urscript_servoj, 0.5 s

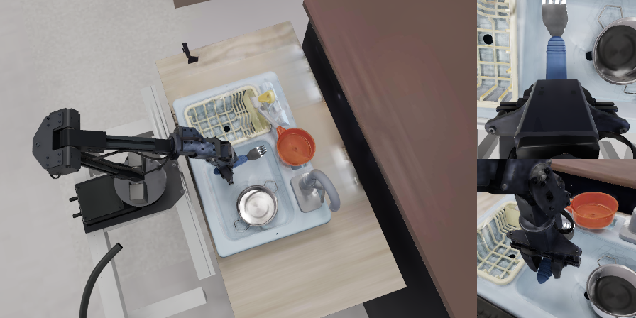R joints -12 -25 49 6 55 -22, 189 -34 124, 13 1 -99, 12 -99 1, 25. Camera 140 -277 1036, 9 26 -96, 95 -32 0
servoj([-0.2063, -0.4359, 0.8604, 0.1018, 0.9551, -0.3915])
rq_move(132)

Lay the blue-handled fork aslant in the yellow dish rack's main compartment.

servoj([0.1913, -0.4204, 0.8158, 0.0390, 1.0712, -0.3200])
rq_move(255)
